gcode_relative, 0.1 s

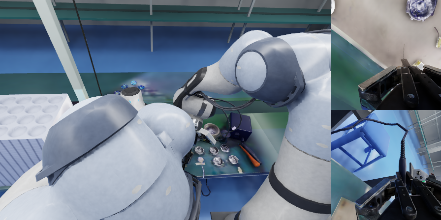R 213 -86 92, -86 31 -41, -22 49 84, 16. L 394 116 26, 2 0 -100, -71 70 -2, 1. Camera -87 10 742, 71 -4 -70, -2 -100 4

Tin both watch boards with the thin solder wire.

T1 G91 G1 X0.0 Y0.0 Z0.0 A0.0 B0.0 C0.0 S0.0
T2 G91 G1 X0.0 Y0.0 Z0.0 A-0.2 B0.1 C-0.1 S0.0
